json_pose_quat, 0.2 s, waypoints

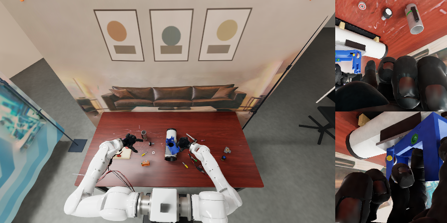R 433 -81 163, -27 45 -85, -89 -45 4, 15, tips -48 -140 167, -21 -160 156, -30 -151 102, -14 -149 95, -3 -130 70. L 412 256 245, -14 -40 -91, 94 -34 0, 74, tips -60 111 204, -35 197 198, -1 133 118, 2 131 100, 14 126 83. Camera -71 -30 1282, 63 4 -77, 4 -100 -2
{"right": {"position": [0.433, -0.081, 0.163], "rotation": [0.125, -0.815, 0.510, 0.244], "gripper": 0.015, "thumb": [-0.048, -0.140, 0.167], "index": [-0.021, -0.160, 0.156], "middle": [-0.030, -0.151, 0.102], "ring": [-0.014, -0.149, 0.095], "little": [-0.003, -0.130, 0.070]}, "left": {"position": [0.412, 0.256, 0.245], "rotation": [0.126, 0.800, 0.559, -0.177], "gripper": 0.074, "thumb": [-0.060, 0.111, 0.204], "index": [-0.035, 0.197, 0.198], "middle": [-0.001, 0.133, 0.118], "ring": [0.002, 0.131, 0.100], "little": [0.014, 0.126, 0.083]}}

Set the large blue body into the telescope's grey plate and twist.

{"right": {"position": [0.420, -0.071, 0.162], "rotation": [0.140, -0.774, 0.570, 0.238], "gripper": 0.007, "thumb": [-0.048, -0.141, 0.167], "index": [-0.022, -0.161, 0.157]}, "left": {"position": [0.412, 0.256, 0.246], "rotation": [0.127, 0.800, 0.560, -0.177], "gripper": 0.075, "thumb": [-0.060, 0.110, 0.204]}}
